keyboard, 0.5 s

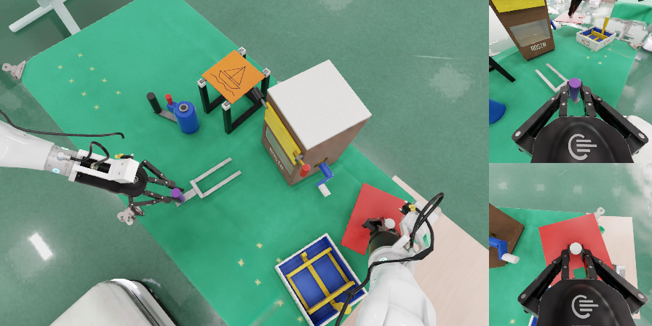R 342 790 128, 37 82 44, 76 0 -65, 24. L -170 802 208, 85 50 -15, -18 0 -98, 24. Camera 895, 0 94 34, 100 0 0

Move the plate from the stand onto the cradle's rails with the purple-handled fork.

R> d9 f32 w6 e14 x24 L> a24 r46 w47 q3 x24
